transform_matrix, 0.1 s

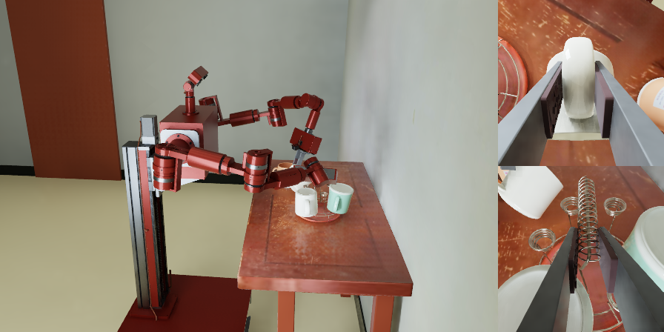R 576 -29 149, 13 81 -58, 99 -16 0, 15. L 481 148 145, -30 -19 -94, -53 85 0, 19. Base. Head 0 42. Camera 491 -1777 854, -11 93 -34, 99 11 0
right matrix: 0.090 0.987 0.131 0.576 0.570 -0.159 0.806 -0.029 0.817 0.002 -0.577 0.149; gripper: 0.015
left matrix: -0.793 -0.531 -0.299 0.481 -0.496 0.848 -0.188 0.148 0.353 -0.001 -0.936 0.145; gripper: 0.019
base: 0.000 0.000 0.000
head: 0.000 0.734

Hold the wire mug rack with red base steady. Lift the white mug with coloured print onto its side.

right matrix: 0.090 0.987 0.131 0.576 0.571 -0.158 0.806 -0.029 0.816 0.002 -0.578 0.149; gripper: 0.000
left matrix: -0.612 -0.675 -0.412 0.454 -0.567 0.737 -0.367 0.159 0.552 0.009 -0.834 0.144; gripper: 0.000
base: 0.000 0.000 -0.001
